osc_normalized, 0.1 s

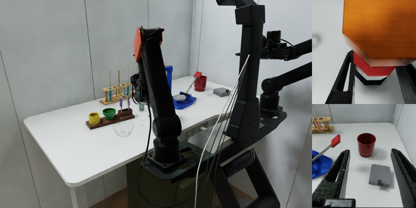R 194 -333 276, 99 -4 -16, -3 -100 5, 48. L 288 123 77, 33 -80 -49, -92 -39 2, 42. Camera -496 756 501, 73 -57 -39, -61 -79 0

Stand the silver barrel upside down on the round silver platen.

[0.080, 0.013, 0.015, 0.034, 0.030, 0.011, -0.01, 0.002, -0.014, 0.045, 0.009, -0.079, -0.033, 0.38]
